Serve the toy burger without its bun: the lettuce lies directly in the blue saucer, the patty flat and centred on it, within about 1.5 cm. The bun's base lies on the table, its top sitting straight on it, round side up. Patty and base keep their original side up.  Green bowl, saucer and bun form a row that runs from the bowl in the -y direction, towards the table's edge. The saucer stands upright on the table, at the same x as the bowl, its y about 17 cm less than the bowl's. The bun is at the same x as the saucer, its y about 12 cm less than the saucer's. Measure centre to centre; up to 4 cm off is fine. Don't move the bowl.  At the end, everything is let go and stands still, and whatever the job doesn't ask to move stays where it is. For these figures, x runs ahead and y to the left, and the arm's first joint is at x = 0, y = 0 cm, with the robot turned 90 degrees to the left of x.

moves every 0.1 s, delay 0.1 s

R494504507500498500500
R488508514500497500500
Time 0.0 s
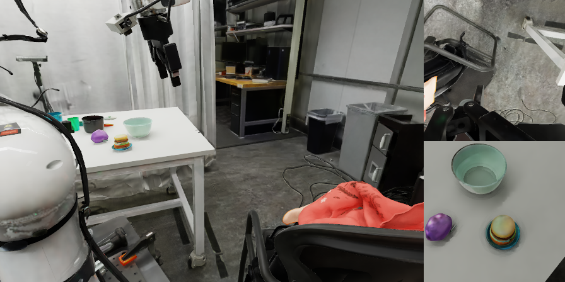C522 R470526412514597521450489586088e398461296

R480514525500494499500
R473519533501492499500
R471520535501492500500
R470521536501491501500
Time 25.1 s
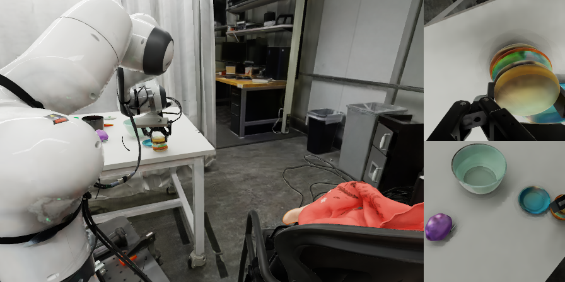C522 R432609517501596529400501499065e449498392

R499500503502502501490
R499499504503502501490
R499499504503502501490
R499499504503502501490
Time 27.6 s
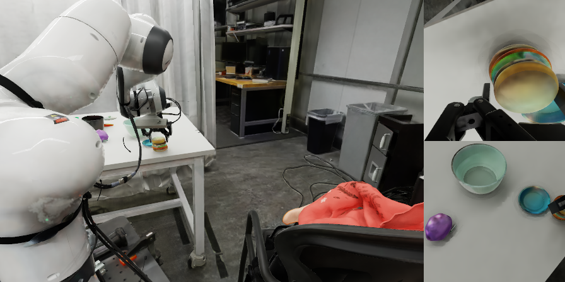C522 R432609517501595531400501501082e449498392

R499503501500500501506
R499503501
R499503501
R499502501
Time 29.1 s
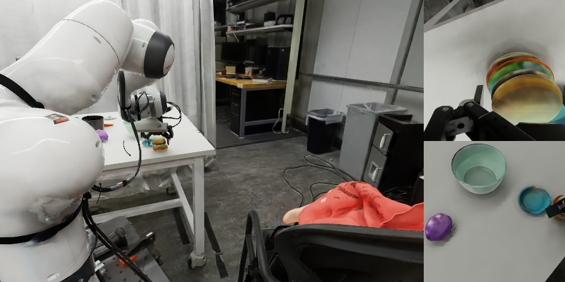C522 R432614517500595531400499501088e450501393

R502506501
R503506501
R503504501
R502503501
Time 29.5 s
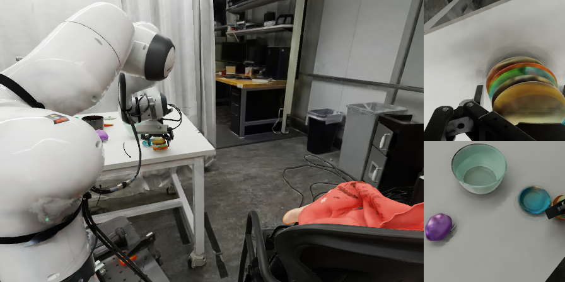C522 R432616517499595531400499502088e450502394

R502502501
hold
hold
hold
R501500500500500498474
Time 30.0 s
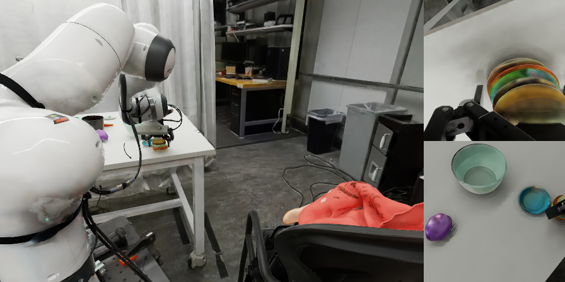C522 R433616517500595531400499501087e450502394

R501500500500500498474
R500500500500500499477
R500499500500500499486
R500500499500500500492
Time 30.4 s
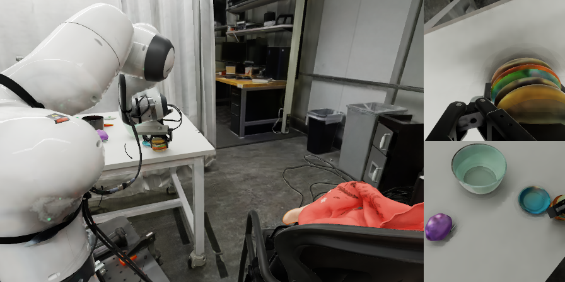C522 R433616517500595531400500501071e449502394

R500500499500500500492
R500500499500501500492
hold
hold
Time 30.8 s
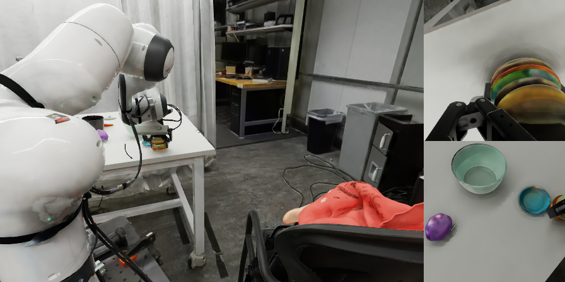C522 R433616517501595531400500501071e449502394

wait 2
R501495497
R503490496
R507489490
R510489486
R511490482
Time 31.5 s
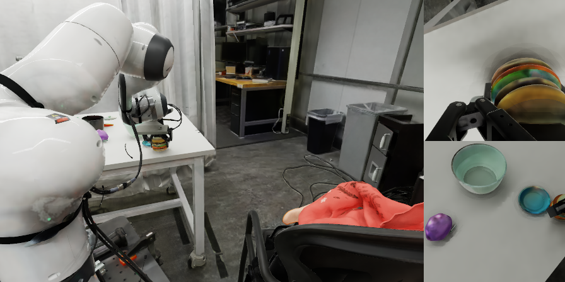C522 R433615517501595531400501502071e449501393

R509492482
R508494482
R506497483499501500490
R505498484
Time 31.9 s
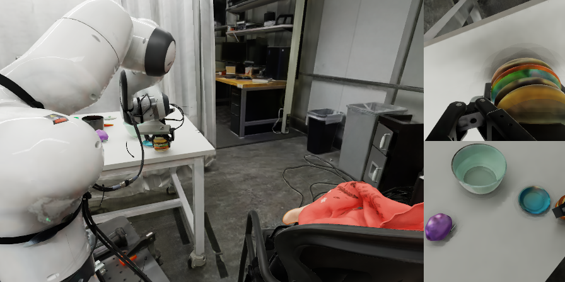C522 R436615514501595531400501502071e450499392

R504498485
R503499488
R502500490
R501499492
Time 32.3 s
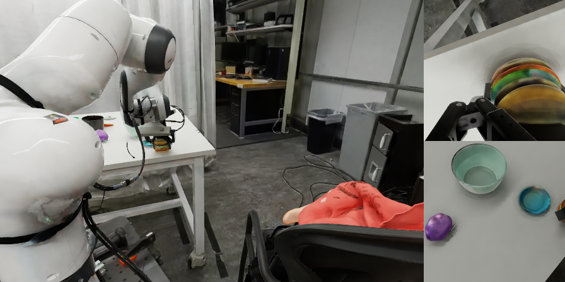C522 R437616513502595531400501503071e451498392

R501498492
R501498492
R501498492
R501498492
R501498492
R501498493
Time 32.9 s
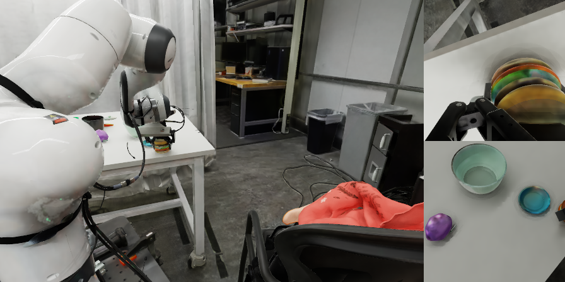C522 R437616512502595531400501503071e451497391

R501498494
R500498497
R499498499
R499498501
